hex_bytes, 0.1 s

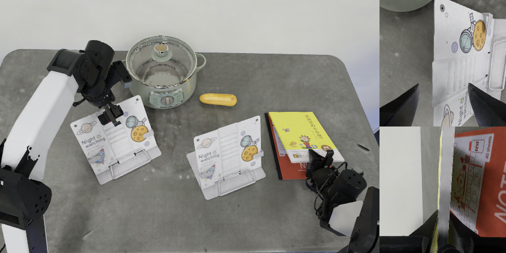R 415 774 396, -4 33 94, 1 95 -33, 6. L -190 652 456, 2 96 28, 54 22 -81, 54. Camera 847, 5 85 53, 100 -5 0

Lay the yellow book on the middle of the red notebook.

80080D8057C580D80A7BC7FE7FC8177FC802809759
